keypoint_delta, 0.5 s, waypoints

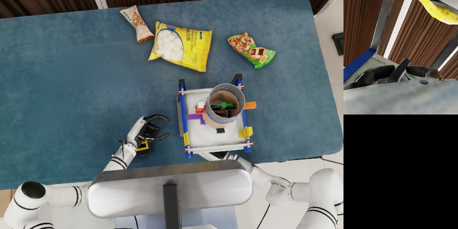R 139 992 205, 5 -21 98, -91 38 13, 18, tips 2 102 115, -13 120 145, -18 69 92, -34 75 80, -50 77 69. L -16 988 182, 97 -24 11, -1 38 92, 49, tips 0 92 126, 16 135 147, 21 69 88, 37 74 78, 53 78 69. Camera 1119, 0 97 23, 100 0 0

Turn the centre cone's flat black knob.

R467505504550497482575487492t500500500i500500500 L499501499501502506501498494t500501499i500500500m500500500
